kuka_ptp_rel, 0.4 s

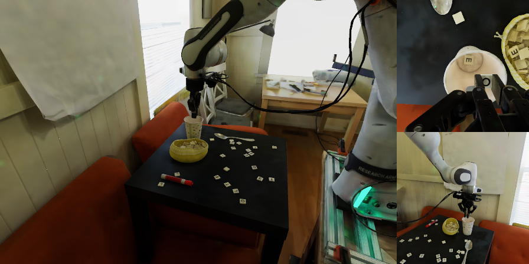R joints 0 28 -11 -106 8 133 -28, 632 -110 140, -1 1 -100, -23 97 1, 17. Camera 206 666 520, 41 -78 -47, -88 -47 1

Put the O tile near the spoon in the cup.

PTP_REL {A1 -0.34, A2 0.73, A3 0.02, A4 1.02, A5 0.05, A6 -0.35, A7 -0.18}
GRIP(0.1)
